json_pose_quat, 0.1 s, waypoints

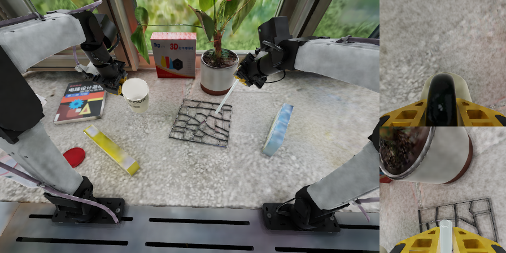R 425 -165 183, 61 29 -74, -30 -78 -56, 9. L 380 277 164, 23 3 -97, 94 -27 21, 21. Camera -91 -2 560, 60 3 -80, 3 -100 -1
{"right": {"position": [0.425, -0.165, 0.183], "rotation": [0.236, -0.901, 0.237, -0.275], "gripper": 0.009}, "left": {"position": [0.380, 0.277, 0.164], "rotation": [0.058, 0.792, 0.600, 0.099], "gripper": 0.021}}

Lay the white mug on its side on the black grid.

{"right": {"position": [0.425, -0.164, 0.183], "rotation": [0.236, -0.901, 0.237, -0.276], "gripper": 0.002}, "left": {"position": [0.375, 0.260, 0.184], "rotation": [0.040, 0.762, 0.588, 0.268], "gripper": 0.000}}
